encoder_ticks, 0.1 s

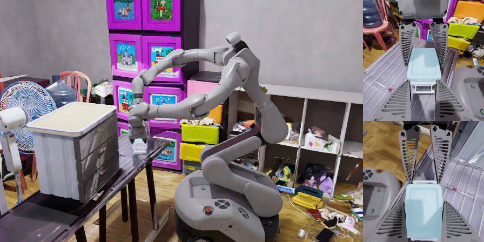R joints 38 -32 -109 -78 44 -25 51, 550 -13 84, -3 42 -91, 100 7 0, 95. L joints -6 51 70 -84 -30 18 -59, 547 60 89, 5 -67 -74, -100 -6 0, 63. Base. Camera 334 1825 862, -2 -94 -34, -100 2 0
2483,1686,808,1164,2549,1762,2634,95,1978,2626,2842,1096,1704,2248,1379,63,0,0,2048

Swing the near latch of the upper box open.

2483,1686,808,1164,2549,1762,2634,91,1986,2628,2848,1111,1709,2232,1379,60,0,0,2048
